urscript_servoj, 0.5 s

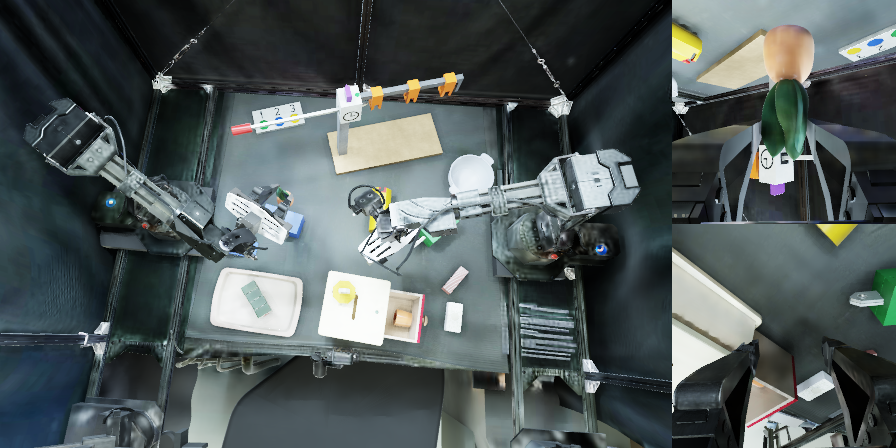R joints 8 8 9 3 73 59, -73 -93 138, -5 -5 -100, 64 -77 0, 49. L joints -31 -11 40 57 76 66, 29 161 201, 73 -37 -58, 48 88 4, 30. Camera -275 21 1054, 27 2 -96, 7 -100 0
servoj([0.1353, 0.1380, 0.1628, 0.0495, 1.2754, 1.0251]) # right
rq_move(61) # right
servoj([-0.5433, -0.1994, 0.7043, 0.9903, 1.3297, 1.1473]) # left
rq_move(137) # left

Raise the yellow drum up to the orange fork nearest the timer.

servoj([-0.0968, 0.1715, 0.1957, 0.0922, 1.2092, 1.1612]) # right
rq_move(57) # right
rq_move(255) # left
